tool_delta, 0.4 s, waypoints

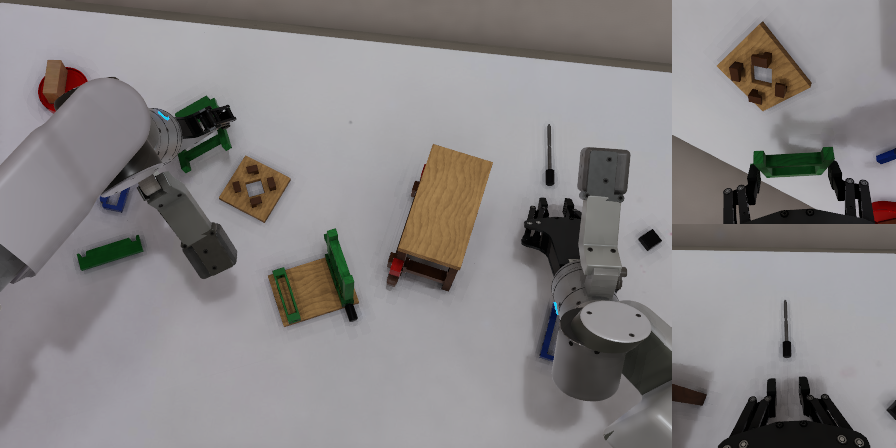R 248 955 361, 4 64 77, 100 -1 -4, 20. L -159 935 442, 13 89 44, -87 31 -37, 61. Camera 993, 0 94 34, 100 0 0

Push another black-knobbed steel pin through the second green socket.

R506503511498500503501 L553490462505527443459
